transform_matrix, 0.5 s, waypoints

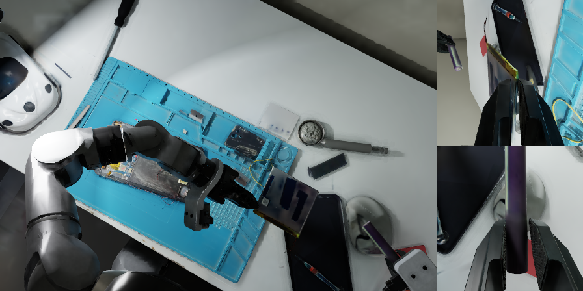R 255 -283 114, 36 48 -80, 90 -41 16, 18. L 217 -30 97, -1 -86 -51, -4 51 -86, 5. Camera 153 0 861, 17 9 -98, 49 -87 0
right matrix: 0.248 0.900 0.359 0.255 0.777 -0.406 0.480 -0.283 0.578 0.160 -0.800 0.114; gripper: 0.018
left matrix: -0.999 -0.045 -0.014 0.217 -0.011 0.515 -0.857 -0.030 0.045 -0.856 -0.514 0.097; gripper: 0.005

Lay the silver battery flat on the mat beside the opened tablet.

right matrix: 0.248 0.899 0.360 0.255 0.777 -0.407 0.480 -0.283 0.579 0.160 -0.800 0.114; gripper: 0.000
left matrix: -1.000 0.003 -0.012 0.156 0.011 0.579 -0.816 0.050 0.005 -0.816 -0.579 0.086; gripper: 0.000
